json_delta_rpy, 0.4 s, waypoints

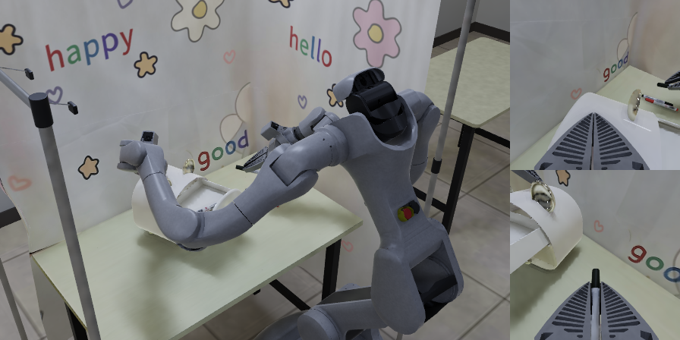R 543 -63 169, 59 45 -66, 68 -73 11, 14. L 620 242 251, 52 -55 -66, -73 -69 0, 0. Camera -794 1015 1332, 63 -53 -56, -64 -77 0

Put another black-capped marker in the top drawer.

{"right": {"position": {"x": -41.1, "y": 147.0, "z": 67.9}, "rotation": {"roll": 0.5, "pitch": -3.8, "yaw": 18.9}, "grip": 0.00}, "left": {"rotation": {"roll": -0.1, "pitch": 0.1, "yaw": 0.0}}}
